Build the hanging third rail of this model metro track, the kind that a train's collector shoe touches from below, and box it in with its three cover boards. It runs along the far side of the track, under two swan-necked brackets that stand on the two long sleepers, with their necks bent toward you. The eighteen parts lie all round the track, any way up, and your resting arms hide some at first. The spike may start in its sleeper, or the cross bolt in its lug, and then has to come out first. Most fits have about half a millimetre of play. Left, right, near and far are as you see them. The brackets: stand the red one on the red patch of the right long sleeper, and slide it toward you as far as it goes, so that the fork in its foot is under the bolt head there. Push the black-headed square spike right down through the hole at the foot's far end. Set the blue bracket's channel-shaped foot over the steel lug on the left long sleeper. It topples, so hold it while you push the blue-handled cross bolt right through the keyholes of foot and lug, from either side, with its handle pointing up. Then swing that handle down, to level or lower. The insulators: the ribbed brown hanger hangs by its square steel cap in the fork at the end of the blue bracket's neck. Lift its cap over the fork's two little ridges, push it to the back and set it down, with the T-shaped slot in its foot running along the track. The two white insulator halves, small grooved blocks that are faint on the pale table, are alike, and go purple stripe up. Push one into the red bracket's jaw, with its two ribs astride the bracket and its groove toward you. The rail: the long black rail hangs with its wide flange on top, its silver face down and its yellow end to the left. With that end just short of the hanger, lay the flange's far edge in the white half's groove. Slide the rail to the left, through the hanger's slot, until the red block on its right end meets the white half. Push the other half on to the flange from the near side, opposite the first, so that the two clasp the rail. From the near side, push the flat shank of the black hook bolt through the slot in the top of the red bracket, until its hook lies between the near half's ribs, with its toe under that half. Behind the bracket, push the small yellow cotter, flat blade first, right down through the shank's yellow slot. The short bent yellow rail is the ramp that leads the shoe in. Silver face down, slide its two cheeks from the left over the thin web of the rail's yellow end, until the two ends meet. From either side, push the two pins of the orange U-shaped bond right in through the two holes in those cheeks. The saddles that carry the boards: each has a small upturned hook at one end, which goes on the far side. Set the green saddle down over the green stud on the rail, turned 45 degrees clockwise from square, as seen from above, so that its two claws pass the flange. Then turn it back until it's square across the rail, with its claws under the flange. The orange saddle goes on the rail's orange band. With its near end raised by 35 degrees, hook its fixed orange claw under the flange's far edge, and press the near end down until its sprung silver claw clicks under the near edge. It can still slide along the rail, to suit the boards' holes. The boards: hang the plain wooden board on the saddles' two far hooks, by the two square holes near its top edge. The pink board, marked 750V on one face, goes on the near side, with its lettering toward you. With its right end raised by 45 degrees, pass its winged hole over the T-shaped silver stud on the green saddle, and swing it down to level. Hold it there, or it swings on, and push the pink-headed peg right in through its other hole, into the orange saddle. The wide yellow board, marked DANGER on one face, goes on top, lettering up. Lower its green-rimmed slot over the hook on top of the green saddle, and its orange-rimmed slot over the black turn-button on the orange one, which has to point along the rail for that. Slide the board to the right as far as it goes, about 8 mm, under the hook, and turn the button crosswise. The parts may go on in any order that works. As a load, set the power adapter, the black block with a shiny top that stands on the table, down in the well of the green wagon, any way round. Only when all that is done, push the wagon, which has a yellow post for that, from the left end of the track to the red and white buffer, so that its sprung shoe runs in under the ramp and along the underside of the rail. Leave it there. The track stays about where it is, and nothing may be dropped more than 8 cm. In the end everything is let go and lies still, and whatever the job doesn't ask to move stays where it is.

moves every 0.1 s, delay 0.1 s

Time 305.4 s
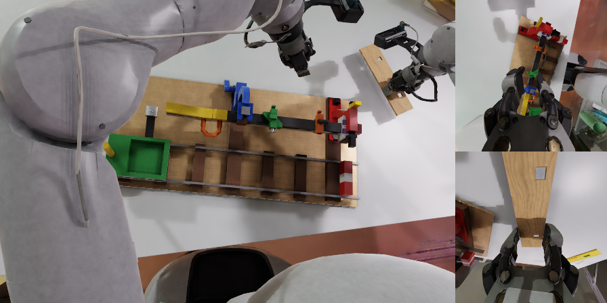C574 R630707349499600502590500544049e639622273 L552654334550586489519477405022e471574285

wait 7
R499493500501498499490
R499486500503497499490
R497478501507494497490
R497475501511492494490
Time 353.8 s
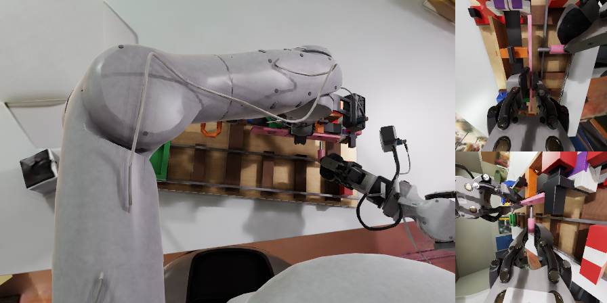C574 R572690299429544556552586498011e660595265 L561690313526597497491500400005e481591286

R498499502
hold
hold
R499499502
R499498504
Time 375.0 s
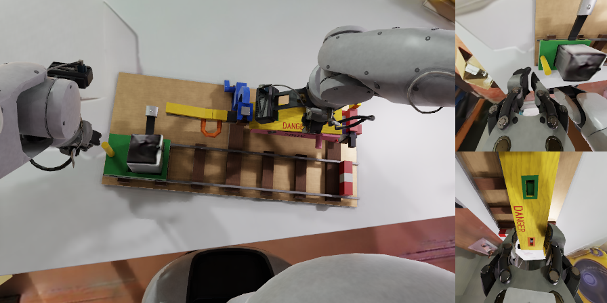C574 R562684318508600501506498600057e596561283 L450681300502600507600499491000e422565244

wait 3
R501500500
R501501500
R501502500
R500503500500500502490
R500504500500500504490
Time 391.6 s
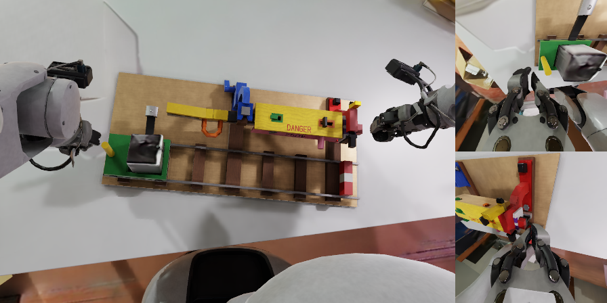C574 R602690316464593503593537495000e650570270 L450681300502600507600499491000e422565244

R497503502
R496504502
R495505502
R495504502
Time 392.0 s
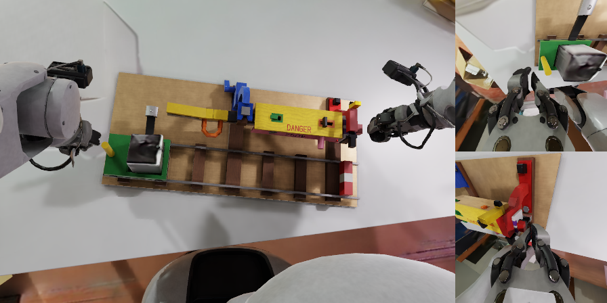C574 R601692316463593503593537494000e650571271 L450681300502600507600499491000e422565244

R496502502
R498501501
hold
hold
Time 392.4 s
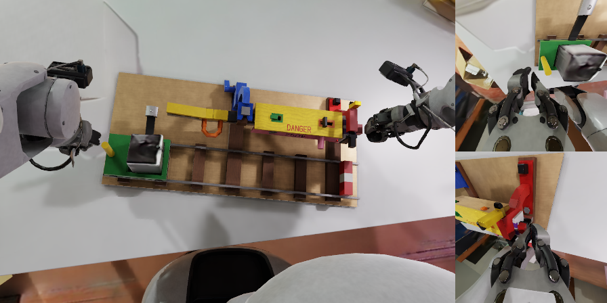C574 R600693316463593504593537495000e649572272 L450681300502600507600499491000e422565244

hold
R498500501
R496500501
R495499501
R495499501
R496500500
R497500500
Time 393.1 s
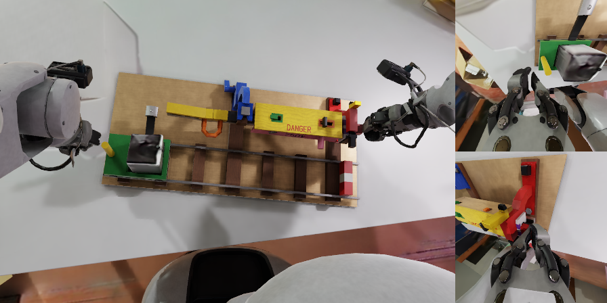C574 R599693317463593504593537494000e648572272 L450681300502600507600499491000e422565244

R498500500
hold
R503499499
R507499499
R514492499500500500514
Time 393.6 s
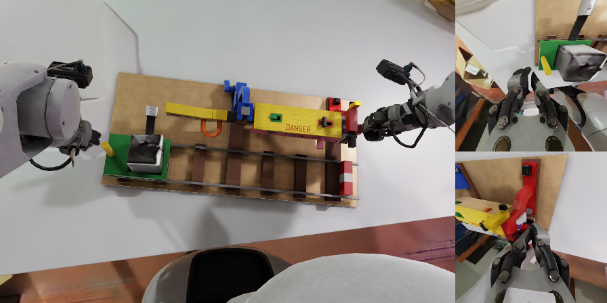C574 R599693317463593504593537495000e649571272 L450681300502600507600499491000e422565244

R519485499500500500509
R522476500500501500522
R523470499500501500516
R518474501501500500520
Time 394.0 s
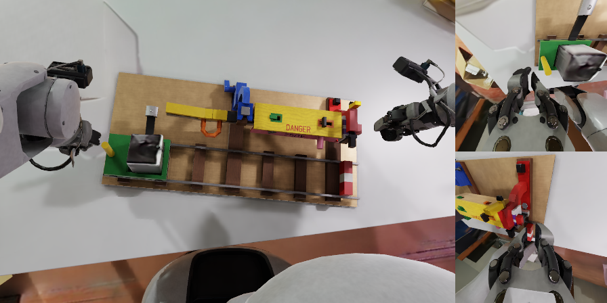C574 R606686316463593503593537495019e652568267 L450681300502600507600499491000e422565244

R512480501501500500512
R506490500500501500506
R503497500
R502501499
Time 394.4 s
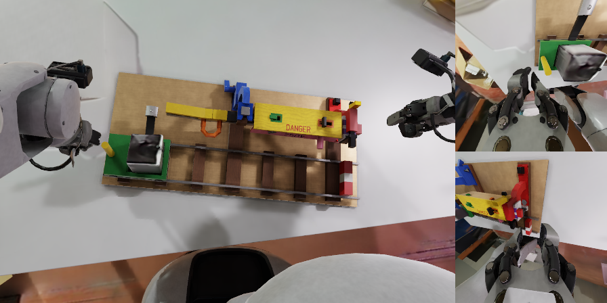C574 R610679316463593504593537495035e655564262 L450681300502600507600499491000e422565244

R502501499
R502501499
R501500499
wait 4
L501509500
L502518500
L503519498
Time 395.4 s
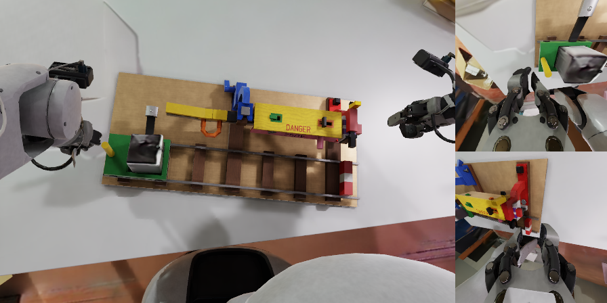C574 R610679316463593504593537494035e655564262 L450684301502600507600499491000e422566246

L504515498
L506509499
L507505499
L509502500
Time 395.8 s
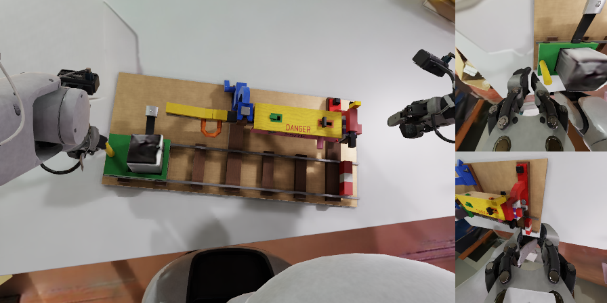C574 R610679316463593504593537494035e655564262 L452688300502600507600499491000e424568249

L511501499
L515500499
L520501498
L524501498
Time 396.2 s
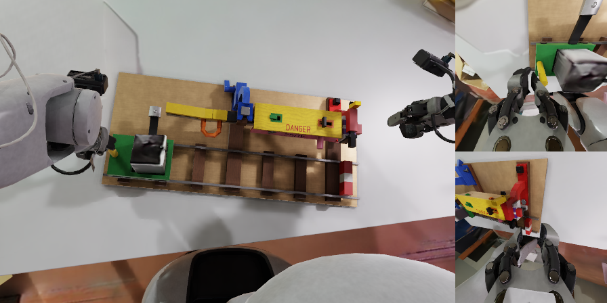C574 R610679316463593504593537494035e655564262 L456688300501600507600499492000e425568251

L526501498
L529500498
L531500497
L535500497500501497500
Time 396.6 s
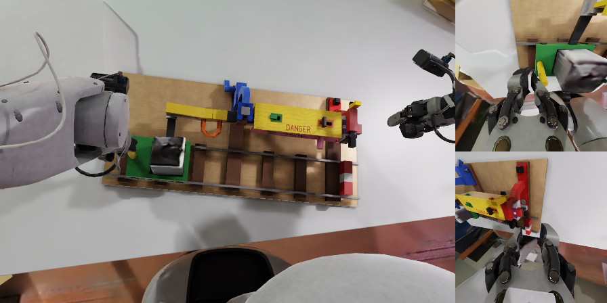C574 R610679316463593504593537494035e655564262 L468688299501600507600500492000e428569256

L537501497500501495500
L538501497501500495500
L538500496501500495500
L528500496500501496500
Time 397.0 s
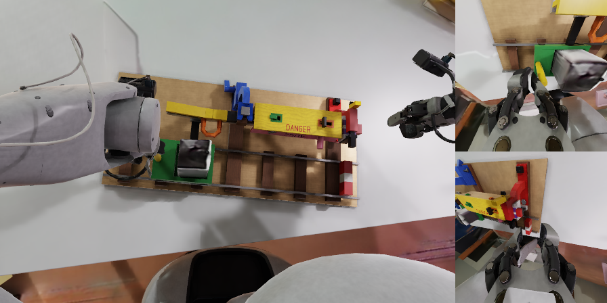C574 R610679316463593504593537494035e655564262 L480688299506599508600494493000e431571260

L528501497500501496500
L533501497501500496500
L529500497501501496500
L529500496501501496500
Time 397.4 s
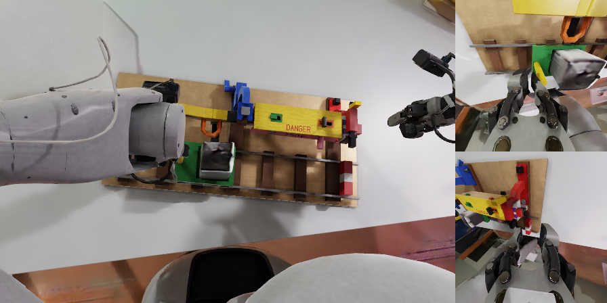C574 R610679316463593504593537494035e655564262 L492688298512599509599489492000e433573264

L533500497501500496500
L529500496500501496500
L529501497500501496500
L534501497501500496500
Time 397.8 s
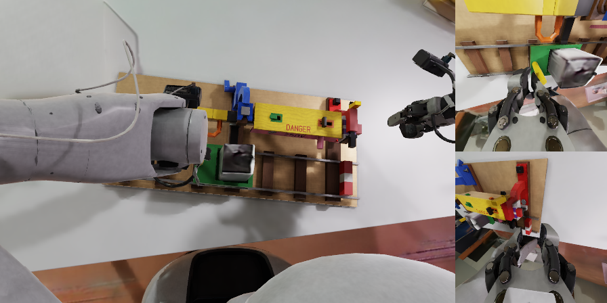C574 R610679316463593504593537494035e655564262 L503688297517598510598484492000e437576268

L528500497501501496500e513503512
L528500496500501496500e514502512
L531500497501500497500
L528500498501500496500
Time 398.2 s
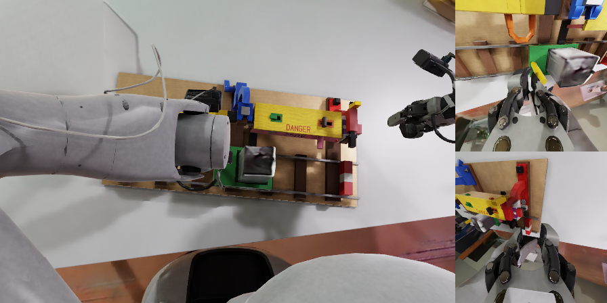C574 R610679316463593504593537494035e655564262 L515689295522597511597479492000e442578272

L529500498500500496500
L533500498501500496500
L530500498501501496500
L529500497500500496500e518503511
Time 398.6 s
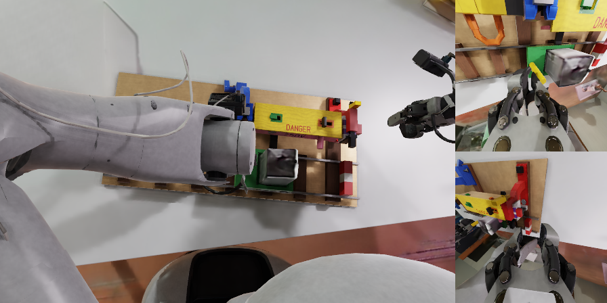C574 R610679316463593504593537494035e655564262 L528688294528595513596473491000e448583277

L534500498501500496500e522503513
L525500498501501497500
L524500498
L528501498500499499500
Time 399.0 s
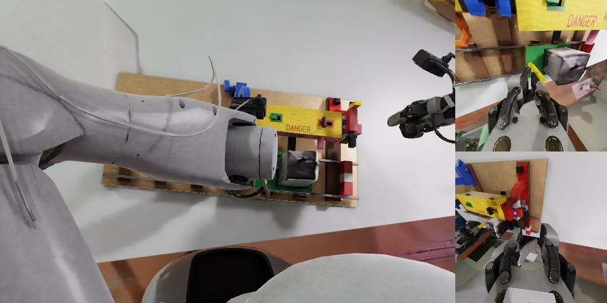C574 R610679316463593504593537494035e655564262 L538689294531594513595470492000e454584280

L523499498
L519499498e518497507
L518500499e520495508
L516499500
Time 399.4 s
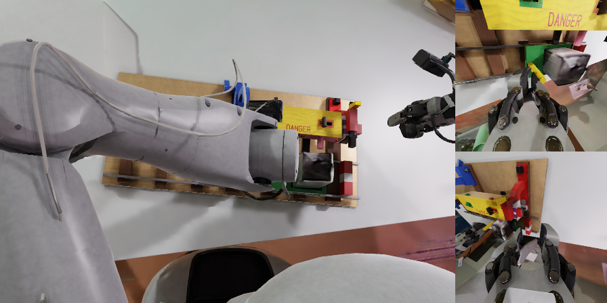C574 R610679316463593504593537494035e655564262 L547689293532594513595469493000e461586283

L513500501
L513500501
L512500499
L508499499e511493503
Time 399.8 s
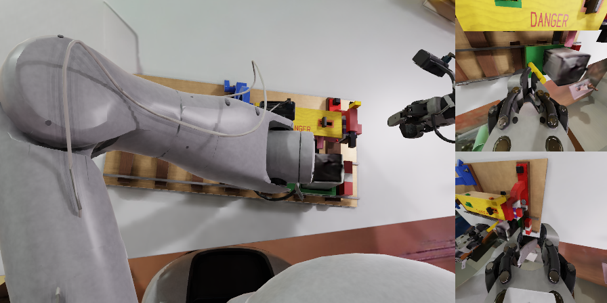C574 R610679316463593504593537494035e655564262 L552689293532594513595469492000e466586284

L507499499e511490503
L505500502
L506500502
L506499501
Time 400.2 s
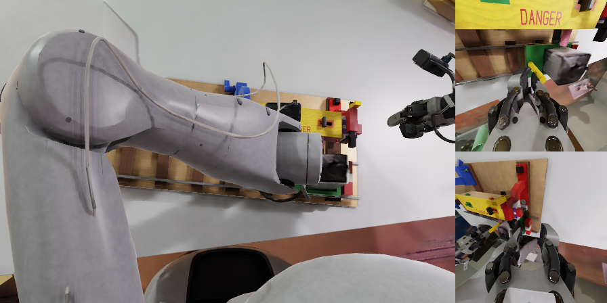C574 R610679316463593504593537494035e655564262 L555689292532594513595469492000e470585285

L507499500
L505500500
L502500500e504495501
Le503495500
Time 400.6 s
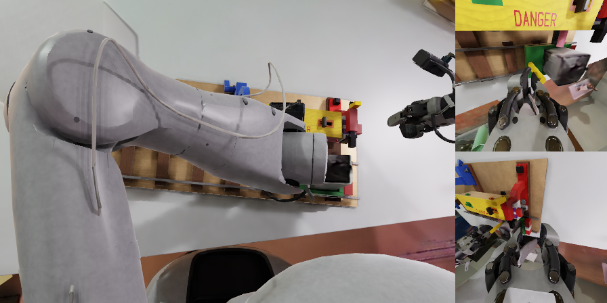C574 R610679316463593504593537494035e655564262 L556689292532594513595469492000e471585286

hold
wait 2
L501499501
L502499500
L503500500
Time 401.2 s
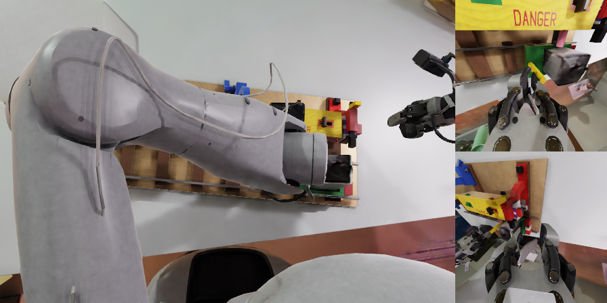C574 R610679316463593504593537494035e655564262 L556689292532594513595469492000e472584286

L504500500
L504499500
L504499500e503496500
L499498500
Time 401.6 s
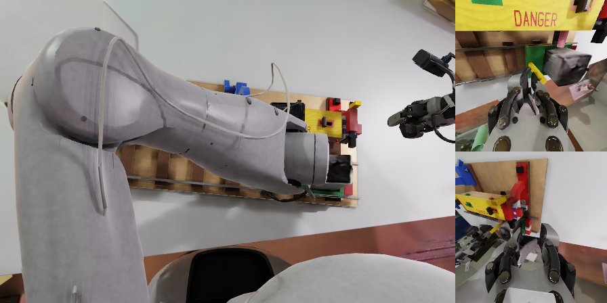C574 R610679316463593504593537494035e655564262 L556689292531594513595470492000e472583286

L494498500
L485492501
L476487501
L468478503500500500520
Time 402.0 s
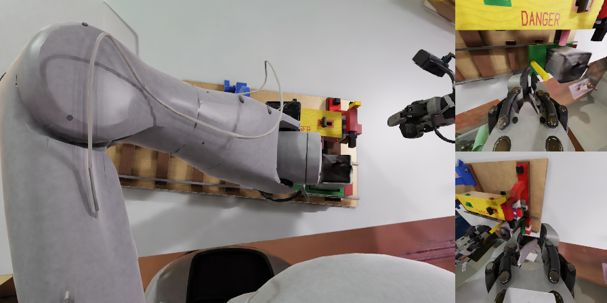C574 R610679316463593504593537494035e655564262 L553687292532594513595469492000e469580285

L462473503500500500520
L468478503501499500530
L478487502500499500518
L484492500499500500509
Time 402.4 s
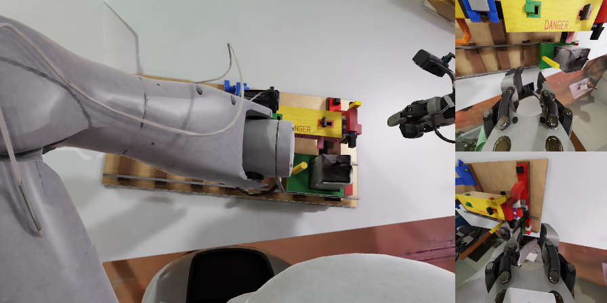C574 R610679316463593504593537494035e655564262 L540678293532594514595469492029e457571280

L486494502
L489495501
L491496500
L492497500
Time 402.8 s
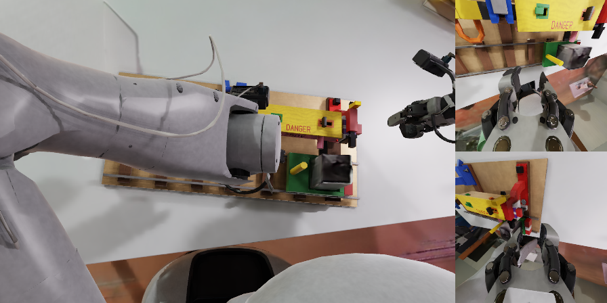C574 R610679316463593504593537494035e655564262 L535675294532594514595469492034e453569277

L493498500
L493498500
L492498500
L493498500
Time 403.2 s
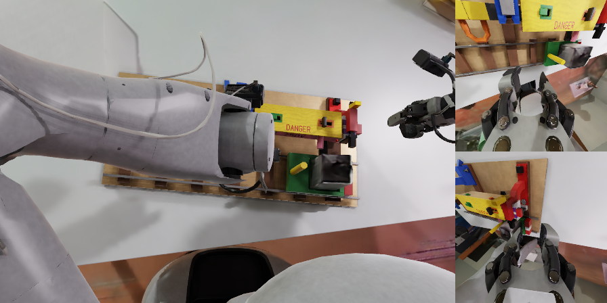C574 R610679316463593504593537494035e655564262 L532674294532594514595469491034e451567276

L497499499
hold
hold
hold
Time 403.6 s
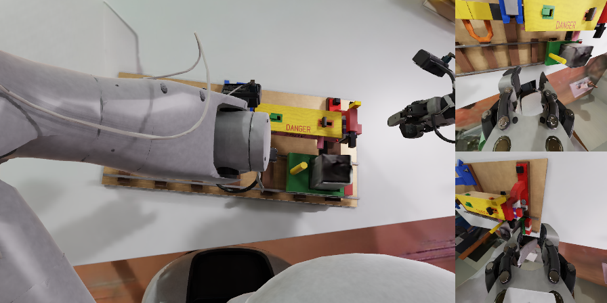C574 R610679316463593504593537494035e655564262 L532674294532594513595469492034e450567275

hold
hold
hold
hold
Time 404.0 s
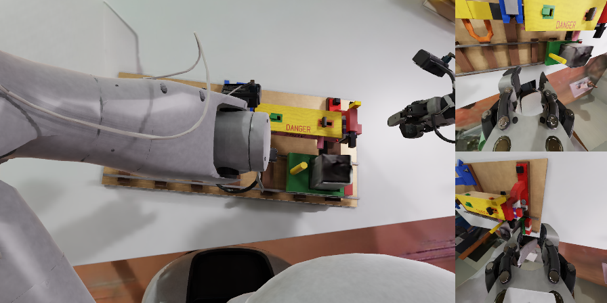C574 R610679316463593504593537494035e655564262 L532674294532594513595469492034e450567275

hold
hold
hold
hold
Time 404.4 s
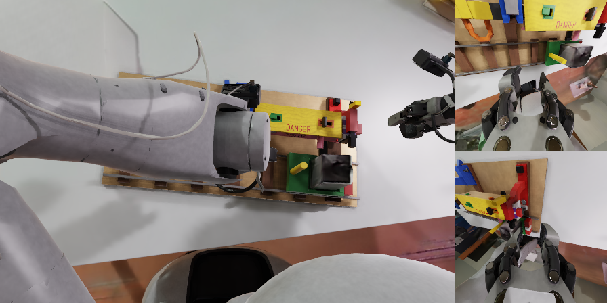C574 R610679316463593504593537494035e655564262 L532674294532594513595469492034e450567275

hold
hold
hold
hold
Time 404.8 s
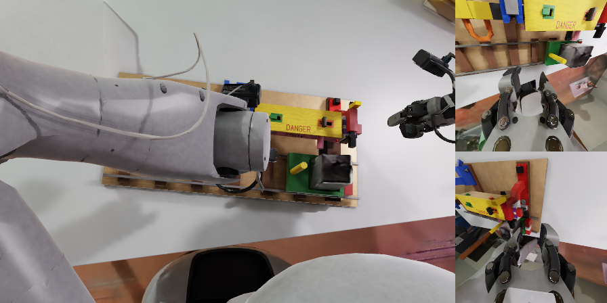C574 R610679316463593504593537494035e655564262 L532674294532594513595469492034e450567275

done
